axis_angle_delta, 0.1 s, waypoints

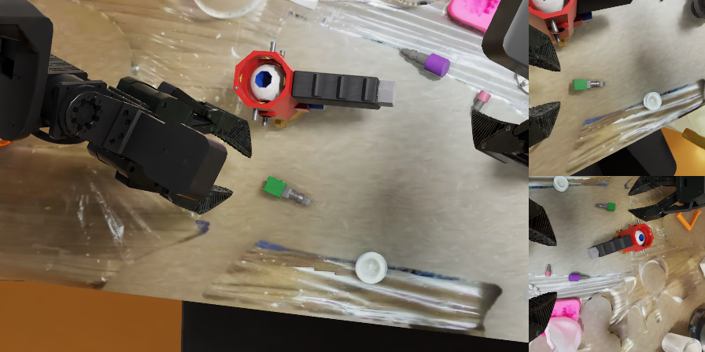R 283 -211 174, 24 52 -82, 91 -42 0, 55. L 223 41 55, -16 -32 -93, -90 45 0, 38. Camera 146 -210 901, 8 25 -96, 2 -97 -25

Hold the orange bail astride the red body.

right position: -0.1 0.1 0.0; rotation: 1.00 0.00 -0.03 0.5; gripper: 5.5
left position: 1.9 5.0 2.0; rotation: -0.17 -0.34 -0.93 6.3; gripper: 5.9
